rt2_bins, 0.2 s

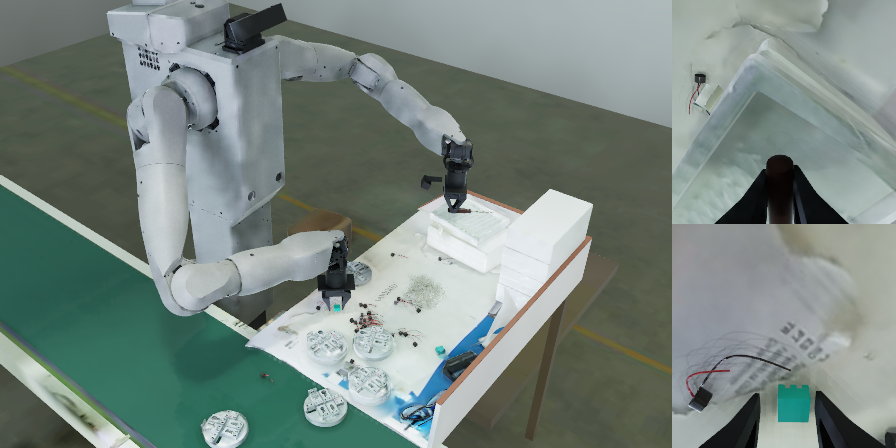R 369 1 12, -1 1 -100, 80 60 0, 33. L 492 467 135, -1 1 -100, -45 89 1, 15. Camera 1230 -1276 1348, -46 68 -56, 83 56 0

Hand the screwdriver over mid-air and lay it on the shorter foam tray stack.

0 129 129 128 129 127 129 162 128 128 128 128 128 128 255
